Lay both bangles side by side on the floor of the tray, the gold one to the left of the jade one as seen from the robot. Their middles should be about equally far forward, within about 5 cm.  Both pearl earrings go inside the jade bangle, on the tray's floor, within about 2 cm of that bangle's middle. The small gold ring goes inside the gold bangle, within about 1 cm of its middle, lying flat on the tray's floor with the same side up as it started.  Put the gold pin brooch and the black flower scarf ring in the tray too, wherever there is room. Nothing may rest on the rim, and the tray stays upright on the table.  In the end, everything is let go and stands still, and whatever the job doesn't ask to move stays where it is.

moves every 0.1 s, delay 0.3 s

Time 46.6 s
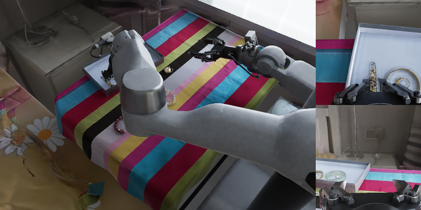C552 R532683469418524551552498585088e665680376 L446709445462587533565500576018e492612337

hold
hold
hold
hold
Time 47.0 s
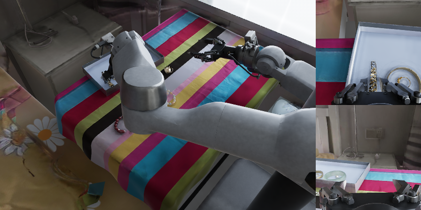C552 R532683469418524551552498585088e666680376 L446709445462587533566500575021e492611337

hold
R500502486499497496495 L500487495
R499505472498495492495 L502475491
R498505452497491487486e524491519 L504459481502500502500
R497506440496488484489e524490527 L510452472504501504500
R497504434497487483483 L514460458507501507500
R496504433496487484488 L519471451510501510500
R503514428497485477482e499417670 L524489443510502512500
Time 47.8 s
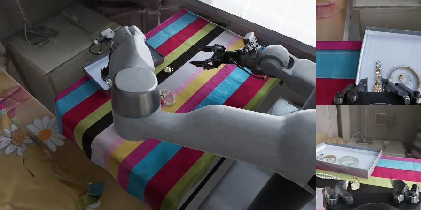C552 R533687455418539543544495590078e671677384 L447698438460586533565501576021e488606327

R508522420496484473487e463418647 L526499441511502513500
R513523421497484472482e436426618 L525506446510502510500e505516436
R514521425498484472488e419439587 L523509451508502508500e508517446
R509515430498484475483e410453559 L516505466506501506500
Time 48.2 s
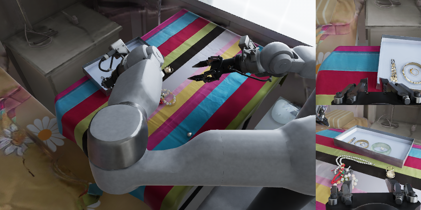C552 R528686435419552529531496595061e678664418 L449687421448574543564500577021e483601303

R502509433498484479488e408468534 L513506476503501504500
R497506445499487484485 L506503490
R496506455499490487490 L503504495
R496505468498494491491e452485502
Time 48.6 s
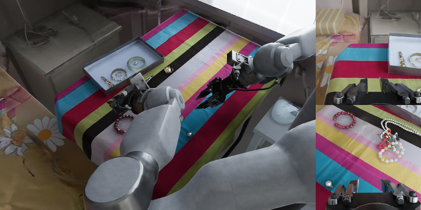C552 R532695401442581507506496600038e646642453 L457687402439559553565500576021e486606281

R496503480499496494495e465481503
R498502493500498497500
hold
hold
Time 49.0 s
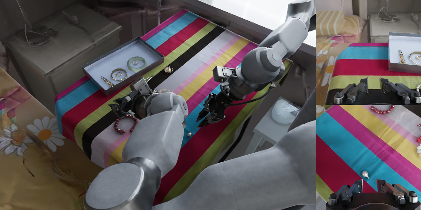C552 R532697383456590497493500600024e622637455 L458688400438558554566500575021e486606279

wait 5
R495511499
R489521499
R489528497e487497498
R488528498e483491500
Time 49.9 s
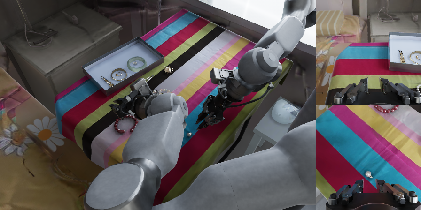C552 R532697382458591497492500600023e618634456 L458688400438558554566500575021e486606279

R490520501
R494514501
R497507499500500500495e491491501
R500503498500500500495e492490502
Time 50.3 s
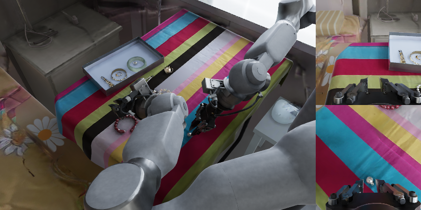C552 R526707381457590497492500600023e614633455 L458688400438558554566500575021e486606279

R500500500500499500495
R501500499500500499495
R500500500500500500495
R500500499500500500495
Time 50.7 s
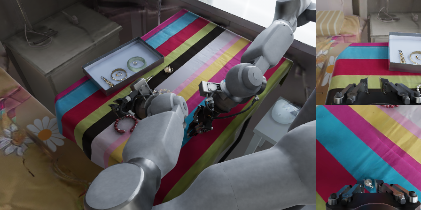C552 R525710382457590497492500600018e612631455 L458688400438558554566500575021e486606279

R501500499500500500495
R501501499500500500495
R501501499500500500495
R501501498500500499495
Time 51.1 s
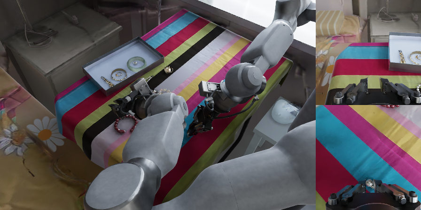C552 R525710382457590497492500600013e612631455 L458688400438558554566500575021e486606279

R501500498500500499508
hold
hold
hold
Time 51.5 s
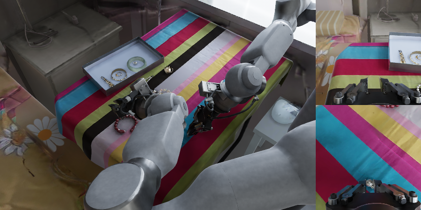C552 R525710382457590497492499600012e611631455 L458688400438558554566500575021e486606279

hold
R497489505
R494477512
R483467530500504501500e499462513
R477466542500508501500e499455514
R469475556502512502500
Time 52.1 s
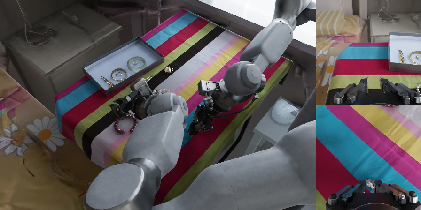C552 R525708383459591497492500600012e611629456 L458688400438558554566500575021e486606279

R468487558501515501500
R468496560500517500500
R467497562500517501500e493480502
R468500561500517501500e489479500
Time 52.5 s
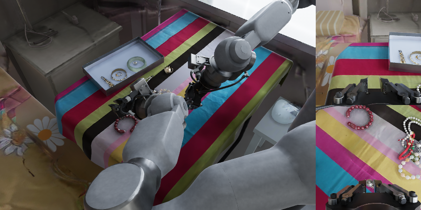C552 R517697396458591501501499600012e611617460 L458688400438558554566500575021e486606279

R468499561501517500500
R468501560501518500500
R467500561501518500500
R468500562500518500500
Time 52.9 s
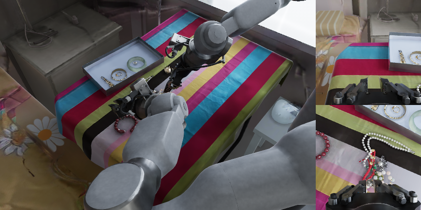C552 R503696422459591511527500596012e609611460 L458688400438558554566500575021e486606279

R469499563501518500500e477493491
R473499555501515500500e477492490
R476499549501513501500
R484500536500510501500
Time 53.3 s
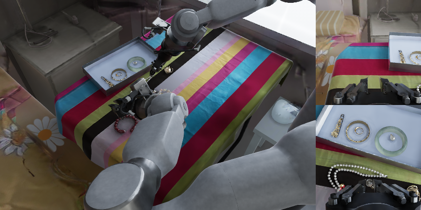C552 R490697445464591521550500587012e601610457 L458688400438558554566500575021e486606279

R489500525500507500500
R494501511500503500500
R497501503e496495498
Re498495500
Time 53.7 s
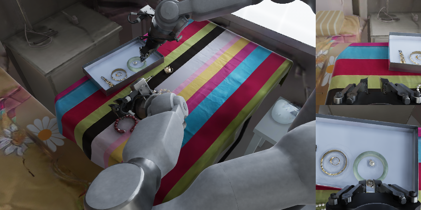C552 R482696462467590528563499578012e594609453 L458688400438558554566500575021e486606279

hold
hold
hold
hold
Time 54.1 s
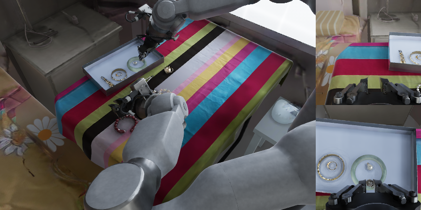C552 R481697464468590528564499576012e592608452 L458688400438558554566500575021e486606279

R496510504
R492520507
R493528509
R493528510
R496521509
R498515507
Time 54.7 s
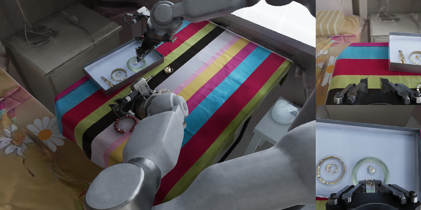C552 R478701465467590528564500577012e590610451 L458688400438558554566500575021e486606279

R499507504500501499514e494497497
R501504501500501499507e496495498
R500499502
hold
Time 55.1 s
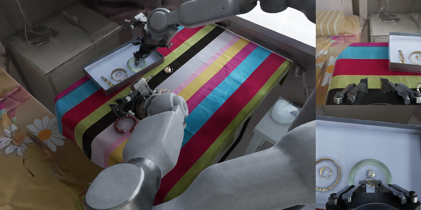C552 R476709468468590528565500576014e586613448 L458688400438558554566500575021e486606279

hold
hold
hold
hold
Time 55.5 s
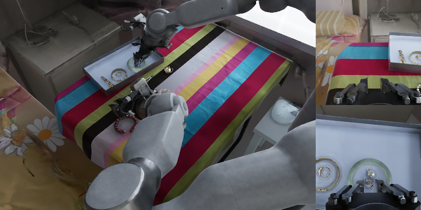C552 R476709468468591528565499576020e586611448 L458688400438558554566500575021e486606279

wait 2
R505487499
R509474498500499501500
R524467493501495503508
R540471487502492504508
R554486480504488505517
R559496474505485507513
R558504473503486506517
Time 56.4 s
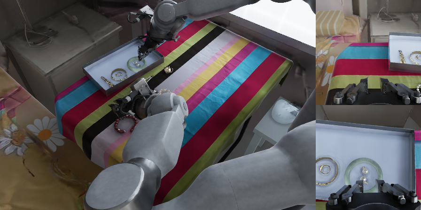C552 R483699468465589528563500578023e596607454 L458688400438558554566500575021e486606279

R552504475502488505511
R536503480502491503510
R526504485501494502505
R511501491500497502500
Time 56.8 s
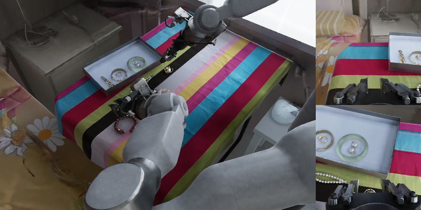C552 R505697463452583528549499587043e621603464 L458688400438558554566500575021e486606279

R506502497
R500500497
hold
hold
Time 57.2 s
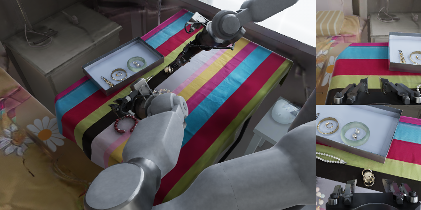C552 R514697459448582526543499590050e632603466 L458688400438558554566500575021e486606279

hold
hold
hold
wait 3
R496510503
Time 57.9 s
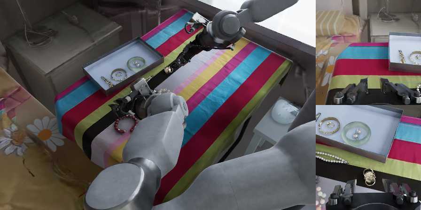C552 R514697458448582525543499590050e632603466 L458688400438558554566500575021e486606279

R491520507
R489527509
R489527511
R492520509
R495514507
R497506504500500500495
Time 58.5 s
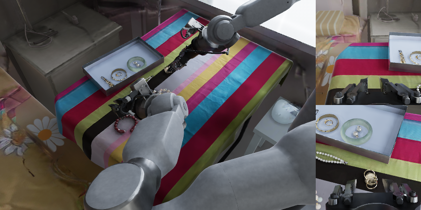C552 R510705460448582525543500590050e628606465 L458688400438558554566500575021e486606279

R499503502500500499495
R500501503501500499493
R500500502501500500493
R500500502500500500493
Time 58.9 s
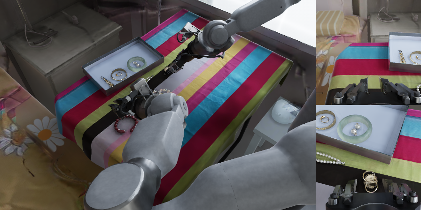C552 R508709461448582525543500590048e625608465 L458688400438558554566500575021e486606279

R500500502500500500493
R500500502500500500493
R501500502500501500493
R501500503500501500493
